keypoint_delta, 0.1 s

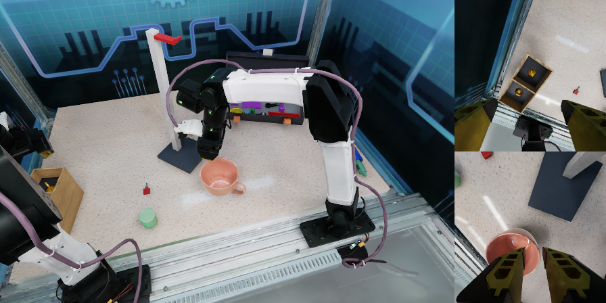R -53 578 508, -14 99 4, 16 -2 99, 27. L -476 466 373, -16 97 20, 80 0 60, 93. Camera 694, 0 75 66, 100 0 0

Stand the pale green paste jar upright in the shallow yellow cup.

R481483476465493521470488520 L500500500
